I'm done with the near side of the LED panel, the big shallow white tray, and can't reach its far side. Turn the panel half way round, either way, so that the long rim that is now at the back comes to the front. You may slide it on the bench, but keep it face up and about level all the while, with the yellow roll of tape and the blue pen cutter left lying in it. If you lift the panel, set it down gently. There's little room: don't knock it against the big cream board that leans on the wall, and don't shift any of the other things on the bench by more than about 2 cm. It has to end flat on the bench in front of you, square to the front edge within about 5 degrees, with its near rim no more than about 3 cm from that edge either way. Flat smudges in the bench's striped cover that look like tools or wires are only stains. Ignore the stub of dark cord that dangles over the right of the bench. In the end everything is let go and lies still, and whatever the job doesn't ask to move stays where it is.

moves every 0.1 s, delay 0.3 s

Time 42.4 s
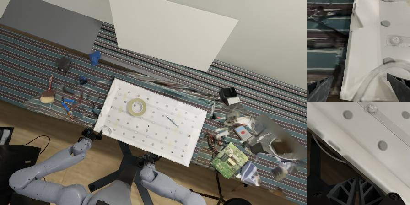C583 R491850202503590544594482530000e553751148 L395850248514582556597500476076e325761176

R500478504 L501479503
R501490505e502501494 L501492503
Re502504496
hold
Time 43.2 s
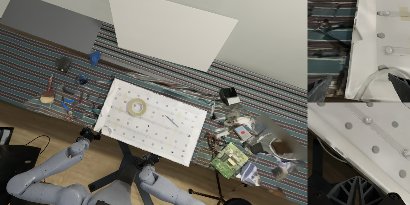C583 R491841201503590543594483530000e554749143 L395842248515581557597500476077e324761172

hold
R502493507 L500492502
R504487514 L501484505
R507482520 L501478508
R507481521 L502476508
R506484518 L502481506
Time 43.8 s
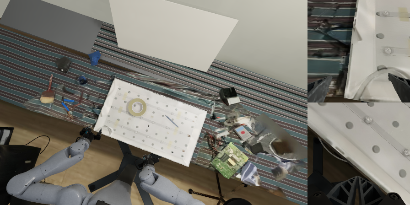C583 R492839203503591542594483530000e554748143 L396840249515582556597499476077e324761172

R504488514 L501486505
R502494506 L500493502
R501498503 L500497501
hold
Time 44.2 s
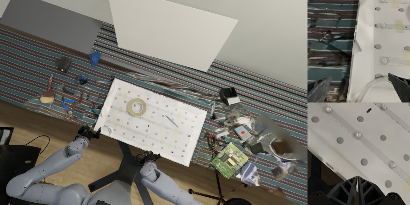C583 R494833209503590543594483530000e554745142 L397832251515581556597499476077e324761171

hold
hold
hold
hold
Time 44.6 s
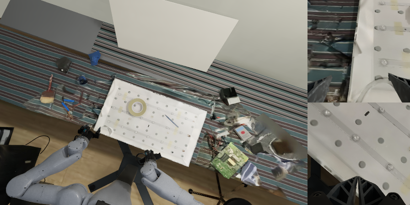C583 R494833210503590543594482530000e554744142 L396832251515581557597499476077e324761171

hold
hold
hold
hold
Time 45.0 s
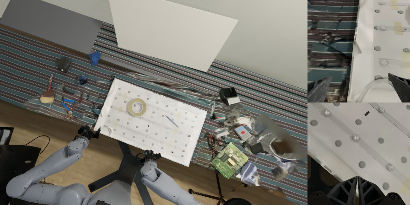C583 R494833210503590543594483530000e554744142 L397832251515581557597499476077e324761171

hold
hold
hold
hold
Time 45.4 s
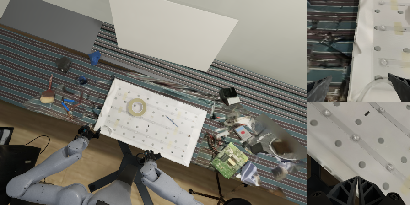C583 R494833210503590543594483530000e554744142 L397832251515581557597499476077e324761171

hold
hold
hold
hold
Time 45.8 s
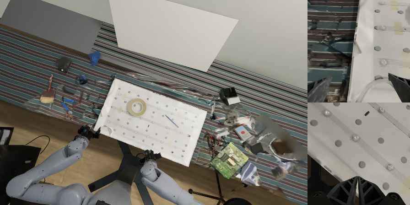C583 R494833210503590543594483530000e554744142 L397832251515581557597499476077e324761171

done
